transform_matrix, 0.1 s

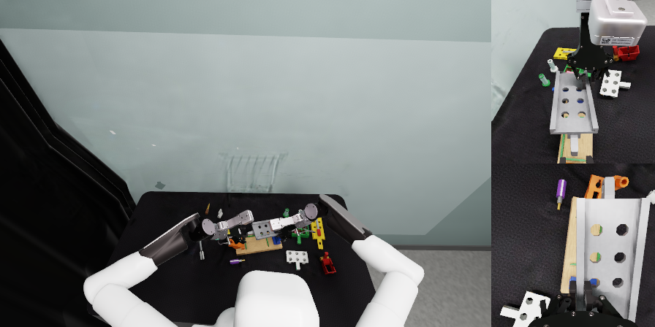R 480 -82 182, 4 50 -86, 91 33 24, 9. L 445 76 236, 40 -59 -70, -91 -34 -24, 26. Camera -79 65 1197, 70 2 -71, 5 -100 3
right matrix: -0.407 0.912 0.043 0.480 0.799 0.333 0.501 -0.082 0.443 0.238 -0.864 0.182; gripper: 0.009
left matrix: 0.099 -0.911 0.401 0.445 -0.737 -0.337 -0.585 0.076 0.668 -0.238 -0.705 0.236; gripper: 0.026

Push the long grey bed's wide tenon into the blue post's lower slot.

right matrix: -0.406 0.913 0.042 0.480 0.799 0.333 0.501 -0.082 0.443 0.237 -0.865 0.182; gripper: 0.000
left matrix: 0.099 -0.909 0.404 0.445 -0.737 -0.340 -0.585 0.077 0.669 -0.240 -0.704 0.238
